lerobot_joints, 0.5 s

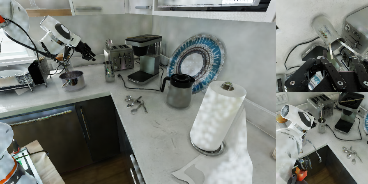R joints 41 8 -11 -109 -44 147 108, 649 324 231, 68 -6 -73, 54 71 45, 42. Camera 147 -557 527, 63 57 -53, 66 -75 -1
{"j1.pos": 41.1, "j2.pos": 8.2, "j3.pos": -10.8, "j4.pos": -109.4, "j5.pos": -44.5, "j6.pos": 147.1, "j7.pos": 108.1, "grip.pos": 48}

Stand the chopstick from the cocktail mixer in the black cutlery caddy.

{"j1.pos": 42.1, "j2.pos": 11.4, "j3.pos": -11.5, "j4.pos": -104.3, "j5.pos": -48.4, "j6.pos": 140.9, "j7.pos": 110.1, "grip.pos": 47}
